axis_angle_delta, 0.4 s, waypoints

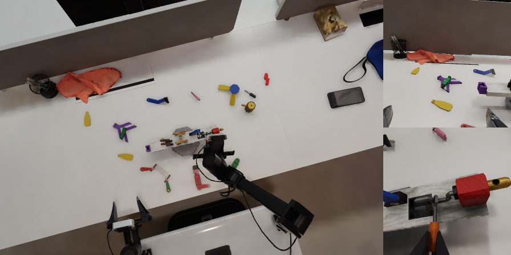R 392 -77 94, 72 7 -69, -15 -96 -25, 8. L 247 292 174, 100 -5 -2, -4 -100 5, 88. Camera 277 27 1353, 16 -4 -99, -26 -97 0

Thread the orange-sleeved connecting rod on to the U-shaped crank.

right position: -0.1 -0.2 -0.2; rotation: -0.97 0.00 0.23 11.0; gripper: 0.0
left position: 0.0 0.0 0.0
